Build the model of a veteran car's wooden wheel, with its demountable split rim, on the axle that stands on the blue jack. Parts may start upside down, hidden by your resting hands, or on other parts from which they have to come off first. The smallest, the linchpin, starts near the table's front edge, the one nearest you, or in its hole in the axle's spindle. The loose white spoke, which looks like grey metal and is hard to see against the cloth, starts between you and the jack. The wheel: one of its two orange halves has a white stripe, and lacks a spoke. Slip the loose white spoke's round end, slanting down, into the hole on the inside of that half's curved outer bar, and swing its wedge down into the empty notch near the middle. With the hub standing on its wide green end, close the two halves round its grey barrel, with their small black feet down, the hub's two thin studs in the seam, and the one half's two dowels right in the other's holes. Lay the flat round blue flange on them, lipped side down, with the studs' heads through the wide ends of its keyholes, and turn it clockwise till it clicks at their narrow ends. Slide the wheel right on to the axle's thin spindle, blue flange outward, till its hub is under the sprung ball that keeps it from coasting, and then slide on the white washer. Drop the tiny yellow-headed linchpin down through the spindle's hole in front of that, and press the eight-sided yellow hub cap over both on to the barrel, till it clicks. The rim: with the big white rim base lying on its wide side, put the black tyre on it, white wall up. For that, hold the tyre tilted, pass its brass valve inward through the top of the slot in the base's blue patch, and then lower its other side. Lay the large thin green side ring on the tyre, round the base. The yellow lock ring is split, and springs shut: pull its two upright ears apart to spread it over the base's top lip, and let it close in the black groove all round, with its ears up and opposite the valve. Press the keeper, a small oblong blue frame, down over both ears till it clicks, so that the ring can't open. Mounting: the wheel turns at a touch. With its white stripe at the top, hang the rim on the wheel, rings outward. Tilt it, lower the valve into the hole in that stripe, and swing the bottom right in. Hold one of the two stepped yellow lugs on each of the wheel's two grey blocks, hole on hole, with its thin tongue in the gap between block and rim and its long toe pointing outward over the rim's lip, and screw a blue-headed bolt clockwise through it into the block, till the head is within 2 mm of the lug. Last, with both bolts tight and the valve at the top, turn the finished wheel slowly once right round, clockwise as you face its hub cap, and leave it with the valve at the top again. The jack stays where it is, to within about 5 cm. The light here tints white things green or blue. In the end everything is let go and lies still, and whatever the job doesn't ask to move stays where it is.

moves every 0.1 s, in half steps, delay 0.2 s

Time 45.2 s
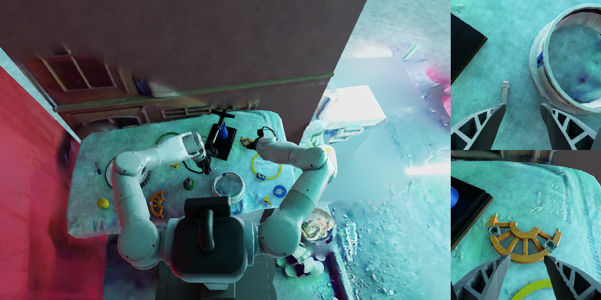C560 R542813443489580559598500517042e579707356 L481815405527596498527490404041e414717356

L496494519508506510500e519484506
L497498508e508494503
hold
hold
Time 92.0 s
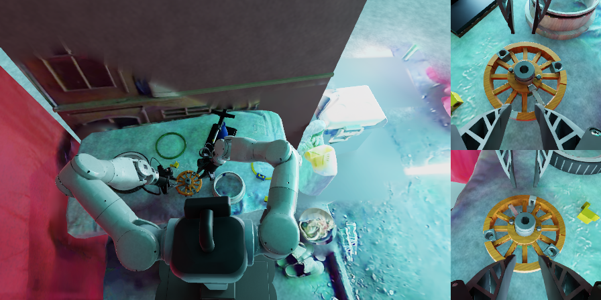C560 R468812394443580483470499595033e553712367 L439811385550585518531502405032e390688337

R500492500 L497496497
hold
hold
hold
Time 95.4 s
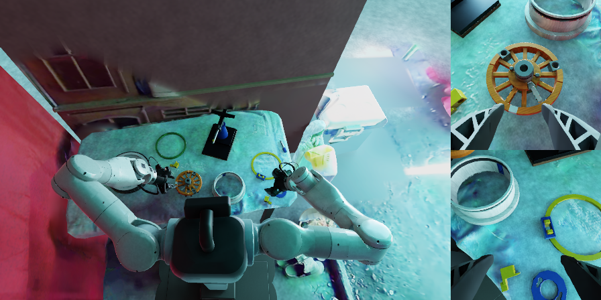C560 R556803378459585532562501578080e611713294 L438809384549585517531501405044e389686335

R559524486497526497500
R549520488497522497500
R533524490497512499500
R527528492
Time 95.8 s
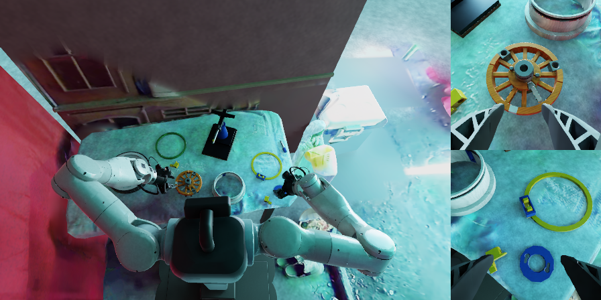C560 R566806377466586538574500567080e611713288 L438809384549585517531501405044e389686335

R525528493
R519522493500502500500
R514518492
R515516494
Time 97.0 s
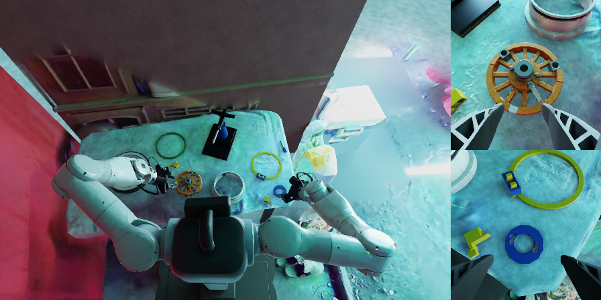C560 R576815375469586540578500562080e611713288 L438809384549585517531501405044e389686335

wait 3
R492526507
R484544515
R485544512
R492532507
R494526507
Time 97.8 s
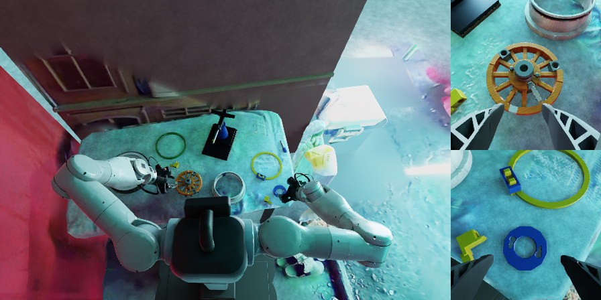C560 R575819377469586540579500561080e611712294 L438809384549585517531501405044e389686335

R492524507
R494520507
R495516504
R497514503
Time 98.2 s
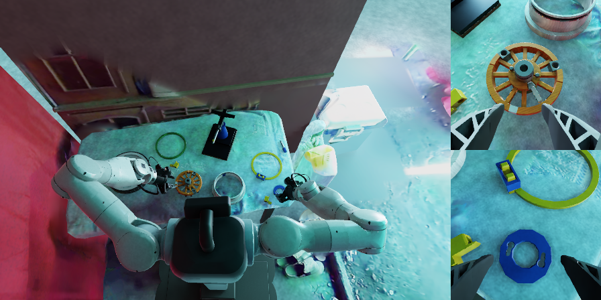C560 R573825379469586540579500562080e611712304 L438809384549585517531501405044e389686335

R498510501
R498508501
R497510503
R498510505
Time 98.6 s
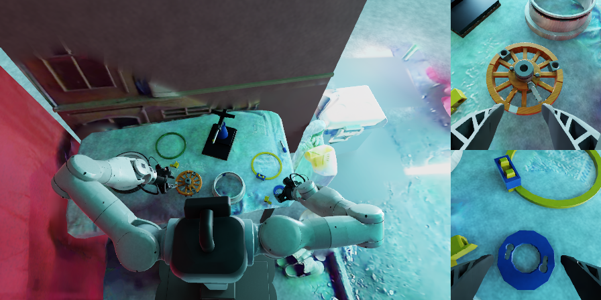C560 R572828380469586540579500562080e610712308 L438809384549585517531501405044e389686335

R499510503
R498506501
hold
R500500500498500501474
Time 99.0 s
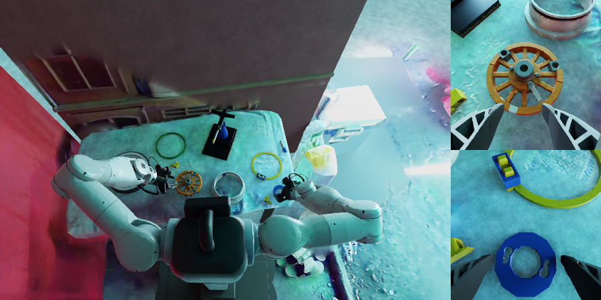C560 R571829381469586540579500562080e610712311 L438809384549585517531501405044e389686335

R500500500498500501474
R500500500500500500486
R500500500500500500488
R500500500500500500488
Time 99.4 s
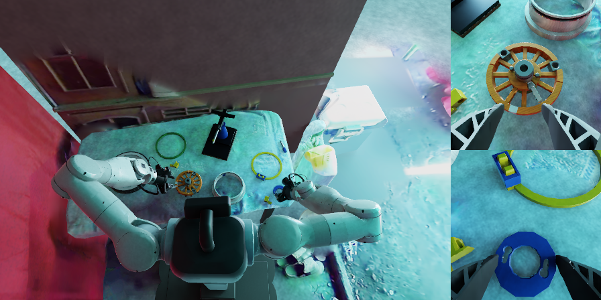C560 R571830380469587539579500562067e610712311 L438809384549585517531501405044e389685335

R500500500500500500488
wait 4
L489496500500502504500e504492500
L461486493496506512500e515470499
L423468489493510522500e528442494
L384444486492508529500e539420483
L358420485489504534500e545408472
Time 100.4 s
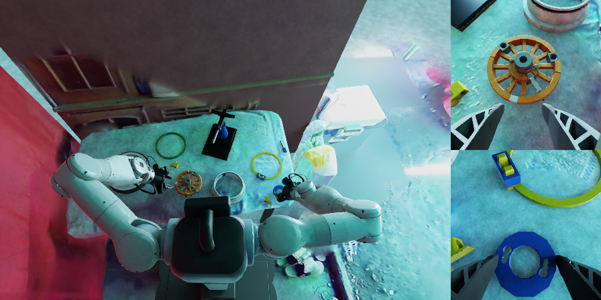C560 R571830380469587539579500562067e610712311 L432807382544589513528500404044e391681334

L346402483490498536500e548408463
L354394481495494532500e547418454
L383406478497492525500e539436457
L428438485497492516500e525462471
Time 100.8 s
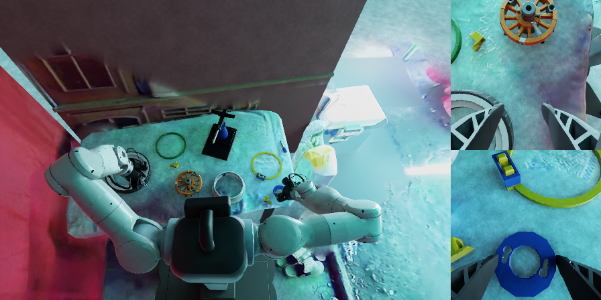C560 R571830380469587539579500562067e610712311 L402790378522597505527499404044e400664329

L473474495500498506500e510484488
L496494500
hold
hold
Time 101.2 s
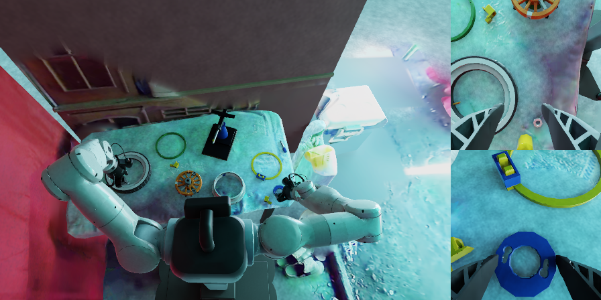C560 R571830380469587539579500562067e610712311 L390780375513599504531500405044e404656324

hold
R500470500
R498440501
R480432510503484501490
R466442513503468501490
R451454512503466501490
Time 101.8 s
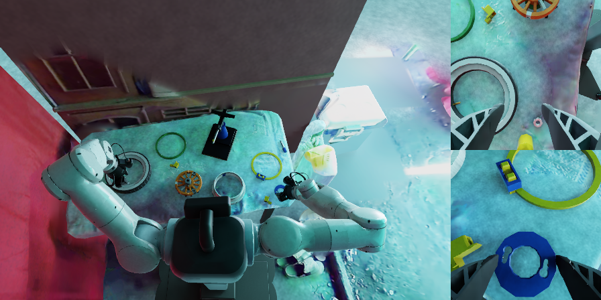C560 R572825379470587538579500562067e611712304 L390780375513599504531500405044e404656324

R440462512503470501490
R445472508501476502490
R443478507500478500490
R434482506502478499490
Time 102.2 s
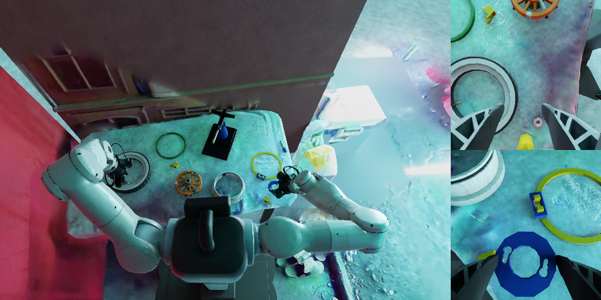C560 R561815381461587530561500579067e611711304 L390780375513599504530500405044e404656324

R426480507503476501490
R455486506500486500490
R453488507500486500490
R436488505500482500490
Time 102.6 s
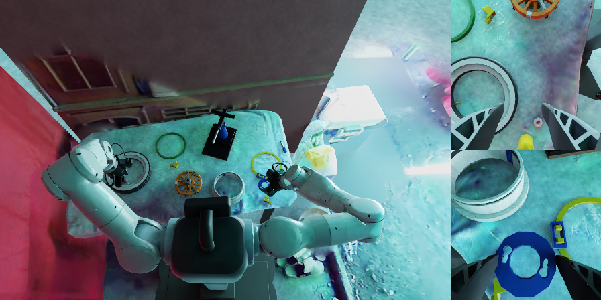C560 R549811382457587524549500587067e609710312 L390780375513599504530500405044e404656324

R425486505500480500490
R452492503500488500490e491508527
R452494503501488502490e491512527
R437494503501484502490
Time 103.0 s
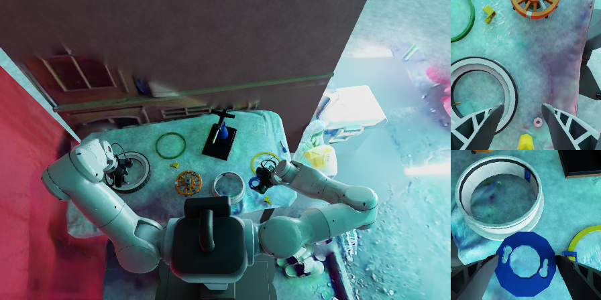C560 R537809383454587519538500592067e607708322 L390780375513599504530500405044e404656324

R426492507500482500490
R453494505500488500490
R455496504500488500490
R440496506500486500490
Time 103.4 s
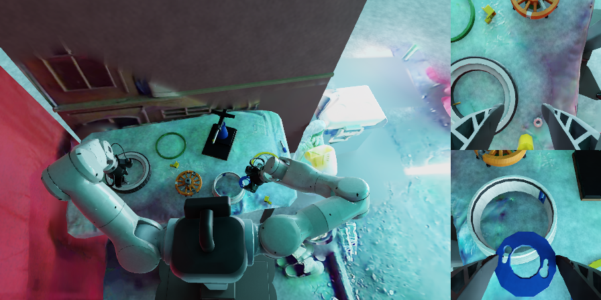C560 R525808384452587514528500596067e603709330 L390780375513599504530500405044e404656324

R426494507500484500490
R453496507500490500490e479514529
R453496507500488500490e478518527
R440498506500486500490
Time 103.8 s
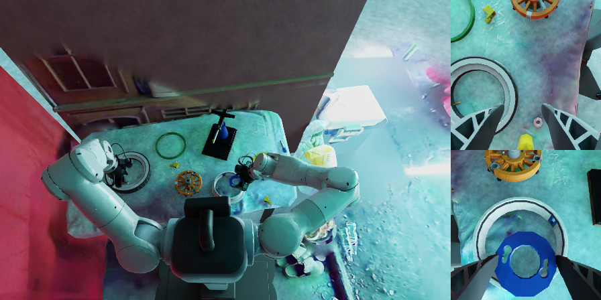C560 R513807385451587509518500598067e597709339 L390780375513599504530500405044e404656324

R427496504500484500490
R455498504500490500490
R453498505500488500490
R438500506500484500490
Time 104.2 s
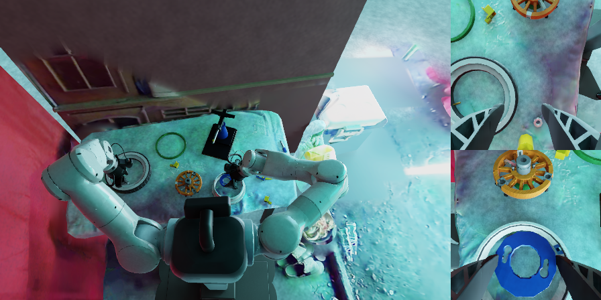C560 R502806385451587505510500600067e591712346 L390780375513599504530500405044e404656324

R426496507501482502490
R453498505500490500490e468516523
R453498505500488500490e465518522
R438502506500484500490
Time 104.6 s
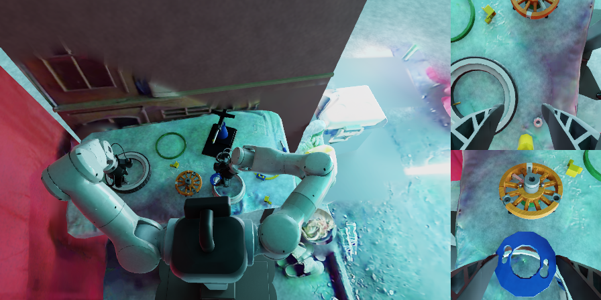C560 R491806386450587500499500600067e582712354 L390780375513599504530500405044e404656324

R424498507501482502490
R451500506501488502490
R453500507500486500490
R441504507500480500490
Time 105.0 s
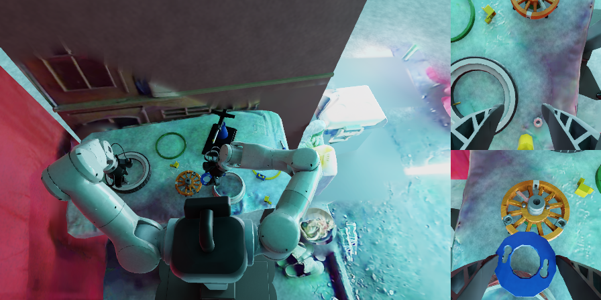C560 R479806387451587494488500599067e573715360 L390780375513599504530500405044e404656324

R430502507500478500490
R456502508500486500490e456516513
R464502507502486499490e462518508
R463506505500484500490
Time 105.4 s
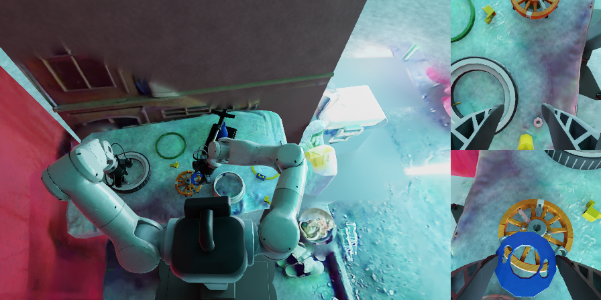C560 R466807388452587487474500597067e559716365 L390780375513599504530500405044e404656324

R460502502501484502490
R472504506500488500490
R480504503500490500490
R486504503500494500490
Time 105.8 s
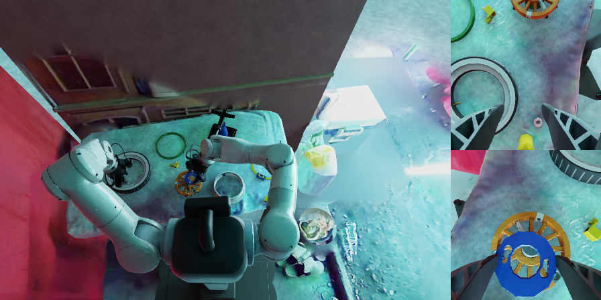C560 R459807389454587482464500593067e551718367 L390780375513599504530500405044e404656324

R490504502500490500490
R489506500500486500490
R490506502500488500490
R492506501500488500490
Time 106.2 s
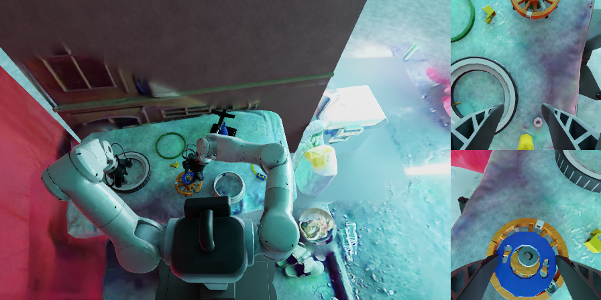C560 R455808389455587478457500590067e546719367 L390780375513599504530500405044e404656324

R492506501500488500490
R493506503499488498490
R496504501499494498490
hold
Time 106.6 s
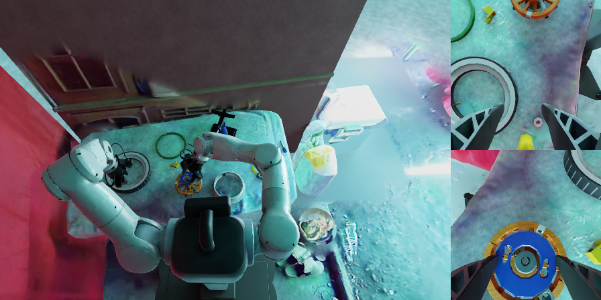C560 R453808389457586474448500586067e541719367 L390780375513599504530500405044e404656324

hold
hold
R503506501
R503510501
R503514501
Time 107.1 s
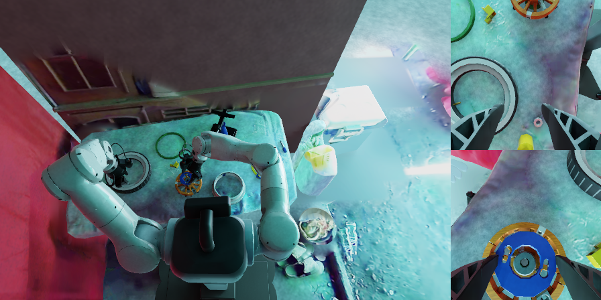C560 R453809389458587473447500585067e539720367 L390780375513599504530500405044e404656324

R500512500503500501490
R500512500
R501512497
R501508497
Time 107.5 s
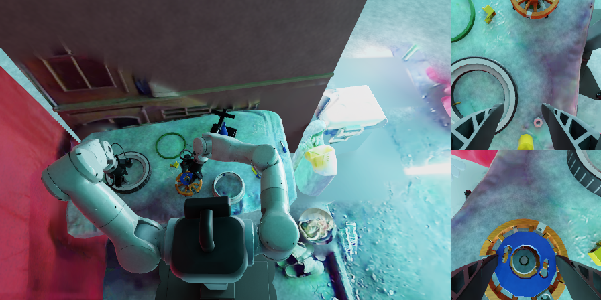C560 R453811390458587474448500585067e539721367 L390780375513599504530500405044e404656324

R500508500
R500510500
R500512500
R500512500
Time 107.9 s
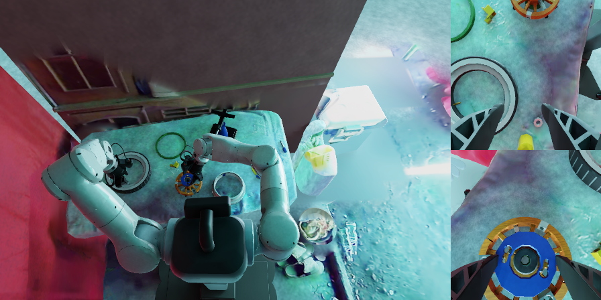C560 R454813389457587474447500585067e539722367 L390780375513599504530500405044e404656324

R498510501
R498510501
R498510501
R500512500
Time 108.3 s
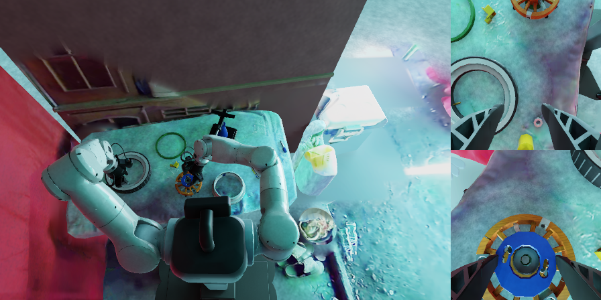C560 R454815389458587474447500585067e539723367 L390780375513599504530500405044e404656324

R500508500
R500508500
R500510500
R500508500
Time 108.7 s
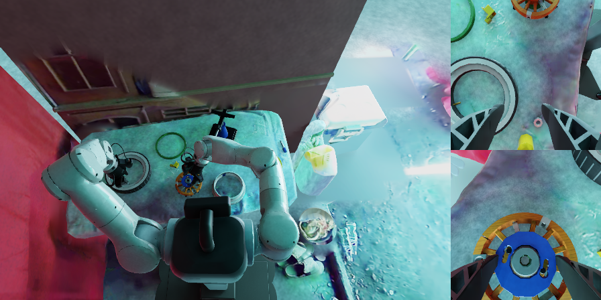C560 R454817389457587474447500585067e538724366 L390780375513599504530500405044e404656324

R500508500
R500508500
R500510500
R500510500
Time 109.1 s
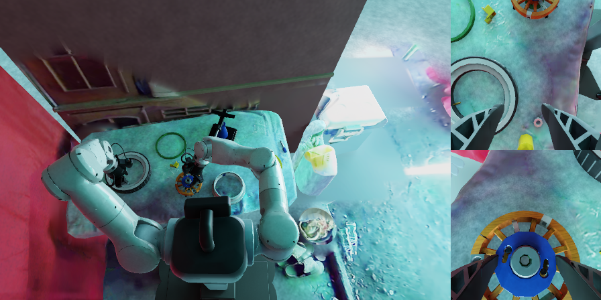C560 R454819389457587474447500585067e537725366 L390780375513599504530500405044e404656324

R500512500
R500510500
R500506500
hold
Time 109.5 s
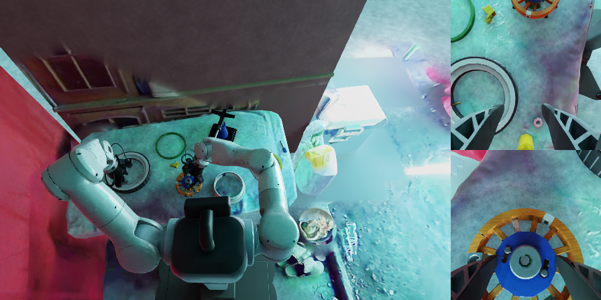C560 R454820389457587474447500585067e537726366 L390780375513599504530500405044e404656324

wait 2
L519516504502498493500e491510505
L573558513507494474500e469536520
L639600518513486450500e442572533
L677614516516474434500e422604532
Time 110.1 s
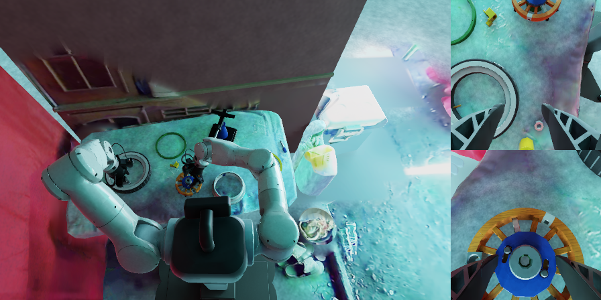C560 R454821389457587474447500585067e537726366 L393782376517598507531501405044e402659325

L678600518517454427500e415626519
L641576522516434430500e418634499
L583558522512424442500e429628476
L525546516505424456500e442608460
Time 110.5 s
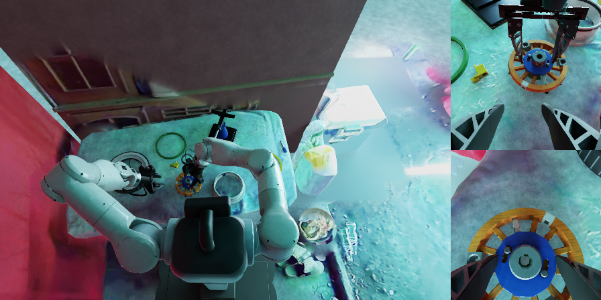C560 R454821389457587474447500585067e537726366 L427803383555578531555494417044e388679329

L489536506499434470500e458578458
L480524499497458486500e478544470
L492510497498484494500e491516486
hold
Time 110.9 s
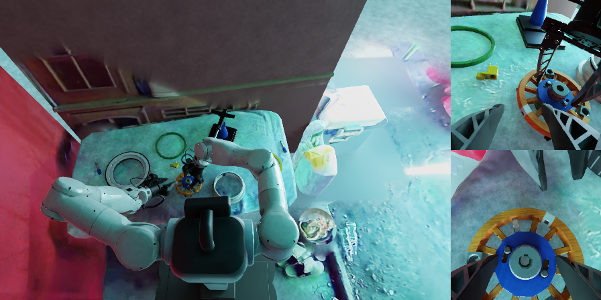C560 R454821389457587474447500585067e537726366 L432811386550560562585478452044e377699323

hold
hold
hold
L505508507499500498481
L510514515500502500481
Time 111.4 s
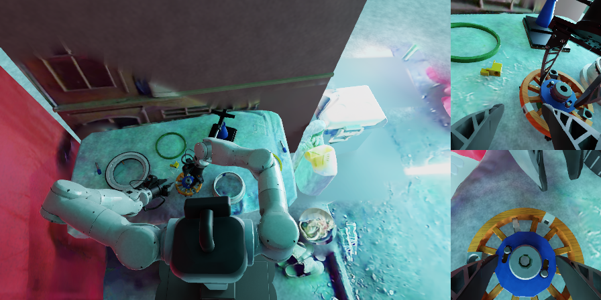C560 R454821389457587474447500585067e537726366 L432812386549560563586476456044e376701322

L513514518500502500490
L511514517
L509514514
L511512511500504500500
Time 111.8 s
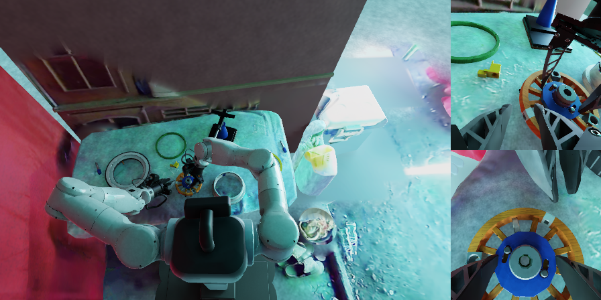C560 R454821389457587474447500585067e537726366 L433814389549560563586475456026e377703325

L507508508
L505506509
L508508510
L510508509
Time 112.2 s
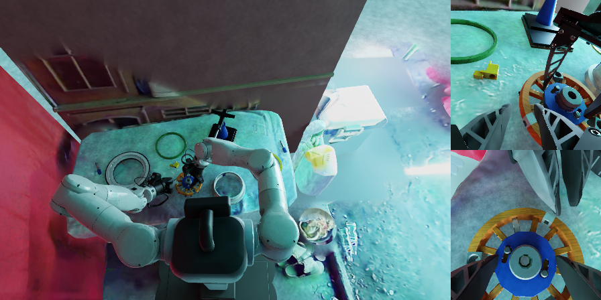C560 R454821389457587474447500585067e537726366 L435816391550560563586475455026e379705328

L507508508
L507506506
L507506506
L507506506
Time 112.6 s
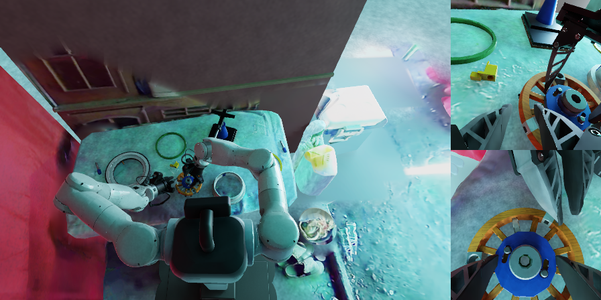C560 R454821389457587474447500585067e537726366 L436818393550560563586475455026e380707330

L504504505
L504504505
L506504504
L506504504
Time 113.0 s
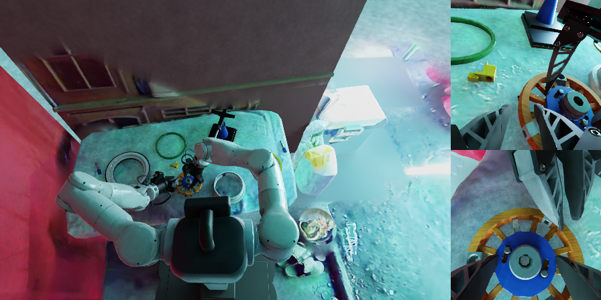C560 R454821389457587474447500585067e537726366 L437819394550560563586475455026e381707331

L504506505
L504506505
L506504504
L506504504
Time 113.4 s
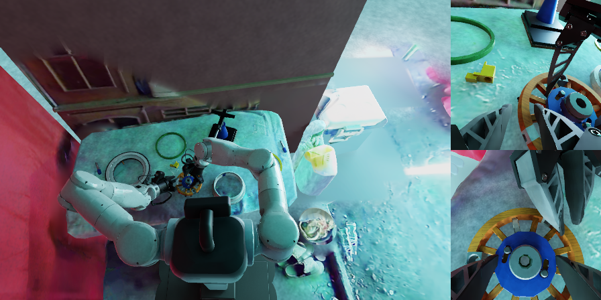C560 R454821389457587474447500585067e537726366 L438820395550560563586475455026e382708332

L505504507
L504504505
L503504503
L503502501
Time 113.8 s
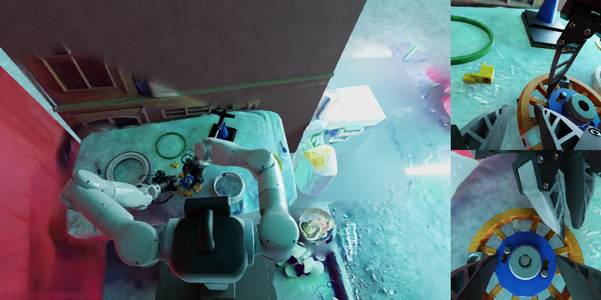C560 R454821389457587474447500585067e537726366 L439821396550560563586475455026e383709333

hold
L503500501500500500474
L503500501500500500474
L502500499500500500487
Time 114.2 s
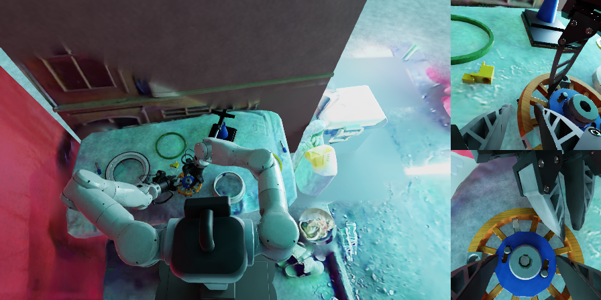C560 R454821389457587474447500585067e537726366 L439821396550560563586475455026e383709334

L500500500500500500489
L500500500500500500489
L500500500500500500489
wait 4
R500502500501508497490
R500502500501518497490
R499502498500524500490
